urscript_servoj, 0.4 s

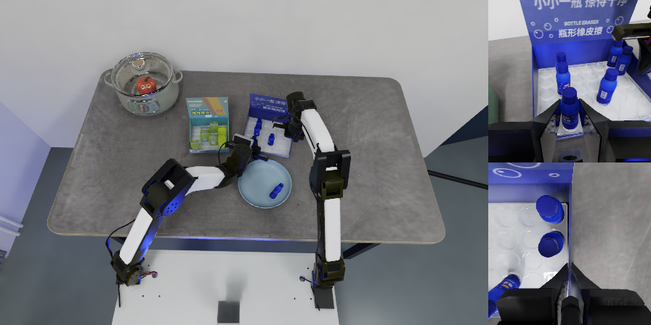R joints 10 136 122 -62 5 21, 512 -234 39, 20 -5 -98, -22 -97 0, 2. L joints -44 133 80 32 -21 -7, 482 -78 52, 86 -35 -37, -38 -93 1, 21. Camera -106 -33 981, 47 -1 -88, 2 -100 2
servoj([0.1717, 2.3748, 2.1222, -1.0843, 0.0833, 0.3734]) # right
rq_move(250) # right
servoj([-0.7659, 2.3247, 1.3976, 0.5548, -0.3584, -0.1306]) # left
rq_move(196) # left

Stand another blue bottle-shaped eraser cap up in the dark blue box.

rq_move(254) # right
servoj([-0.7657, 2.3316, 1.3886, 0.5696, -0.3533, -0.1292]) # left
rq_move(229) # left
